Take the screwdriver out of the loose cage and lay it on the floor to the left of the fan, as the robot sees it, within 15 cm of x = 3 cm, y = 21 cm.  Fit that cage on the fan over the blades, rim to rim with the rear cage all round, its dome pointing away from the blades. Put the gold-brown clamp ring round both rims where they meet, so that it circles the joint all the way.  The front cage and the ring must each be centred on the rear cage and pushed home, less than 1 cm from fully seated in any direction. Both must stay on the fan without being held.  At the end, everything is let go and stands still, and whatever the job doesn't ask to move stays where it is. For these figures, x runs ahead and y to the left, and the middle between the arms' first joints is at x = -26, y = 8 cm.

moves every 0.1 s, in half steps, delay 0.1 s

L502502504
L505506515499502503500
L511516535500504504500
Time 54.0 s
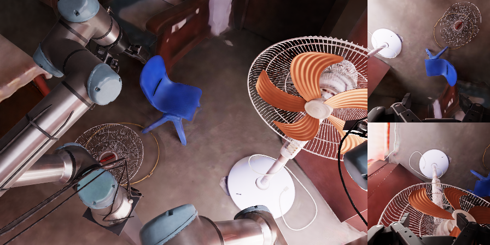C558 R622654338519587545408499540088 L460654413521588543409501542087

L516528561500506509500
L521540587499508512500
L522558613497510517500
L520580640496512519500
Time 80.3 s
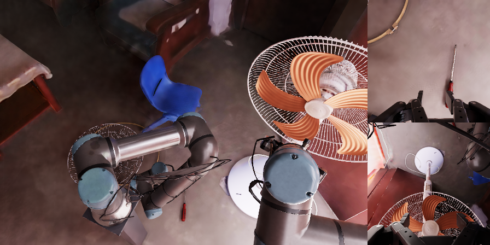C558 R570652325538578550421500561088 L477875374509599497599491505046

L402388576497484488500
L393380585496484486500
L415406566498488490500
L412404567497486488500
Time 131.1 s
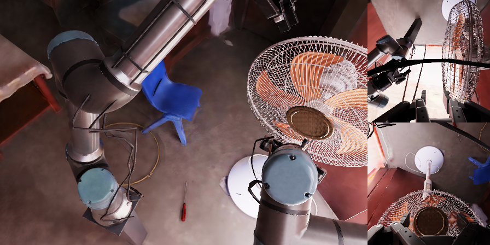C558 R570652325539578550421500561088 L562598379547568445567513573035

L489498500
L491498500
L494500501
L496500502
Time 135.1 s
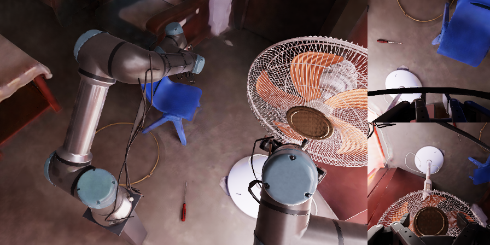C558 R570652325538578550421500561088 L510766486529595491497511599035

L288714487503470523500
L337660483503478516500
L295690462503472521500
L343642467503478516500
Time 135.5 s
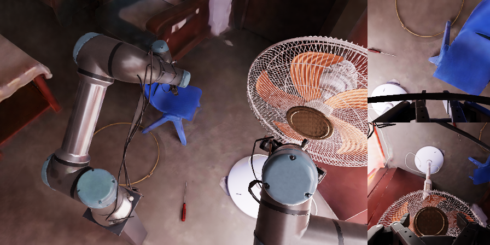C558 R570652325538578550421500561088 L488789485522597495485508599035

L307666445503474521500
L284676423502470523500
L323642432502476519500
L311644413501474522500
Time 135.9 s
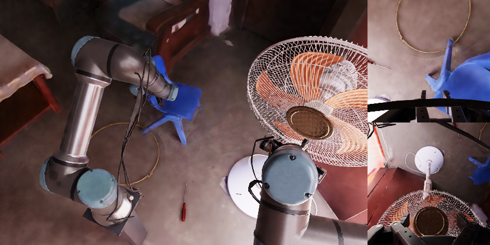C558 R570652325538578550421500561088 L465809480514599498474506597035

L314634401500474520500
L316626391500474520500
L330612392500476520500
L359590403500480515500
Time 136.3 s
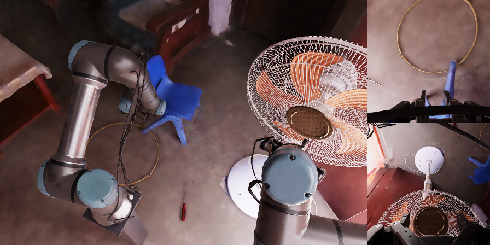C558 R570652325538578550421500561088 L443825469506600499464503593035

L394564424501486513500
L433540449501490508500
L460522469500494504500
L479512483
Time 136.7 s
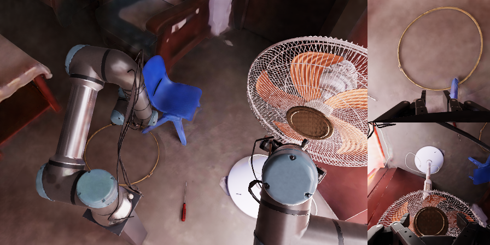C558 R570652325538578550421500561088 L429834460501600500458501591035

L490506491
L495504493
L497502497
hold
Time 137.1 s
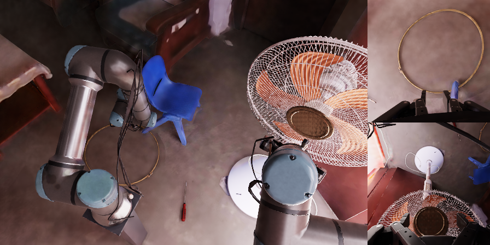C558 R570652325538578550421500561088 L428835458500600500457501590035

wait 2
L502508499501498502500
L510530502501492502500
L519562509500482500500
L532600514500470500500
L543640514500458500500
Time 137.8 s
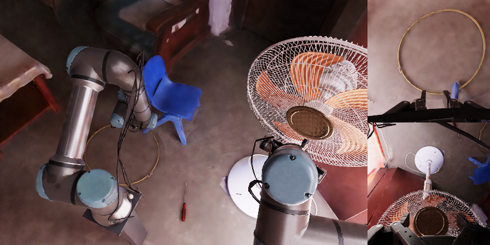C558 R570652325538578550421500561088 L428839458500600500453500589035

L552678508500446500500
L557708496500438500500
L560730482500432500500
L556744464502428499500
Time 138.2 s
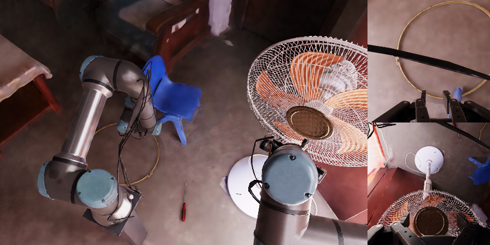C558 R570652325538578550421500561088 L434862460500600499433500575035

L552746449502428499500
L545740434502430499500
L537722425500434500500
L529696422500442500500
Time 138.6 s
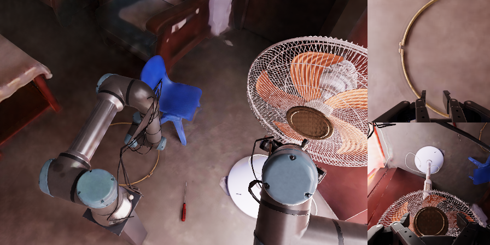C558 R570652325538578550421500561088 L440887455500600500416500555035

L521662429500452500500
L514618443500464500500
L507576462500476500500
L506544478500486500500
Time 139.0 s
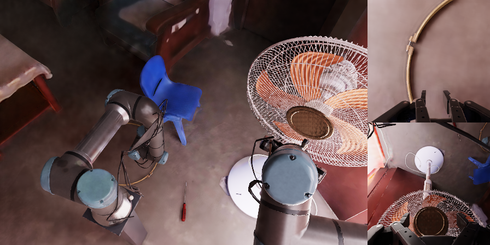C558 R570652325538578550421500561088 L442908446500600500407500536035

L504522489500494500500
L502510495
L502504499
hold
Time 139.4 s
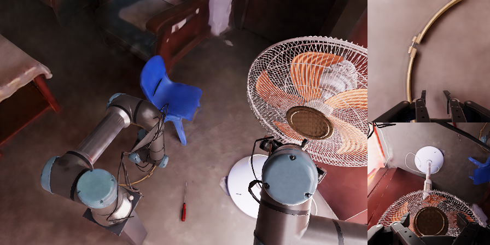C558 R570652325538578550421500561088 L443912444500600499405500532035

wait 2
L503502501
L504504500
L506504499
L505506498
L505506498
L505506498
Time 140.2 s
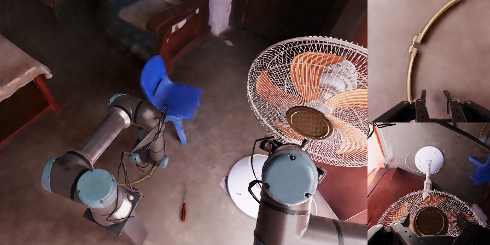C558 R570652325538578550421500561088 L443913444500600500405500532035

L505506498
L505506498
L506506499
L504506500
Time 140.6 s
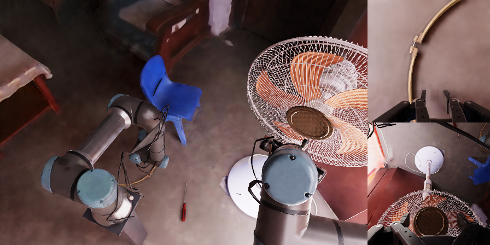C558 R570652325538578550421500561088 L444913444500600500405500532035

L504506500
L504506498
L505506498
L505506498
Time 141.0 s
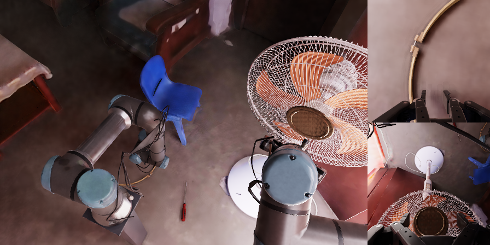C558 R570652325538578550421500561088 L444914444500600500405500532035

L505506498
L505506498
L505508498
L505508498
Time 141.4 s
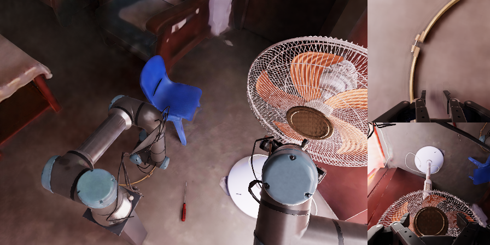C558 R570652325538578550421500561088 L445915443500600500405500532035

L505508498
L505506498
L507504497
L507504497
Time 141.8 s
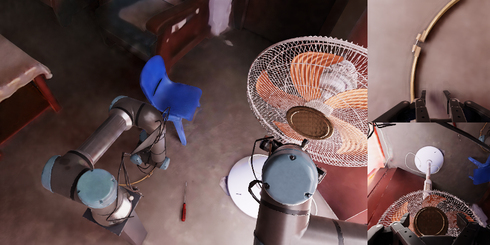C558 R570652325538578550421500561088 L445916443500600500405500532035

L507502497
L507502497
L507500497
L507500497
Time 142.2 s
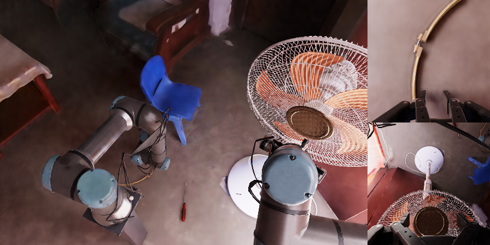C558 R570652325538578550421500561088 L446916443500600500405500532035

L510500498
L507500497
L507500497
L507500497
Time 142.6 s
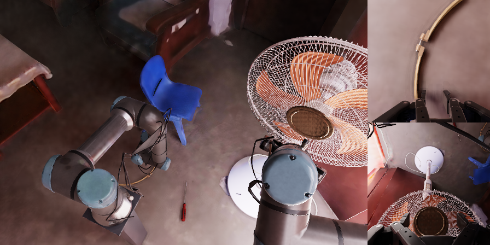C558 R570652325538578550421500561088 L447916443500600500405500532035

L507500497
L507500497
L507500497
L507500497
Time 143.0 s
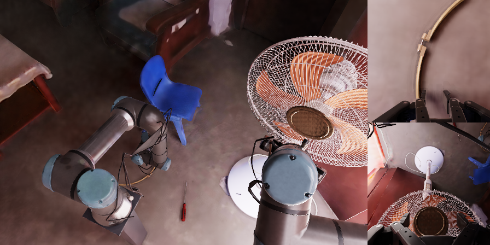C558 R570652325538578550421500561088 L448916443500600500405500532035

L509500496
L508500494
L508500494
L508500494
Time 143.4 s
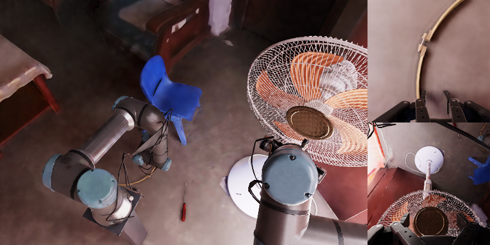C558 R570652325538578550421500561088 L449916442500600500405500532035

L508500494
L509500496
L509502496
L509502496
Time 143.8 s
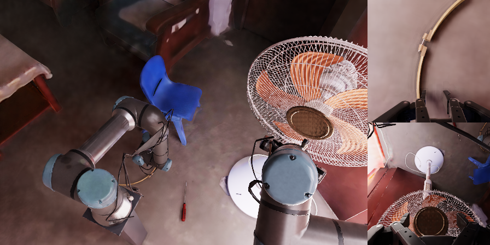C558 R570652325538578550421500561088 L450916442500600500405500532034

L509502496
L508500494
L500500500
hold
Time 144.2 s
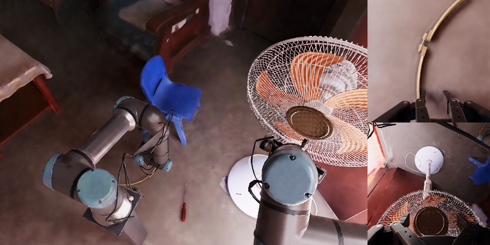C558 R570652325538578550421500561088 L450916442500600500405500532034

L498498501
L498496501
hold
hold
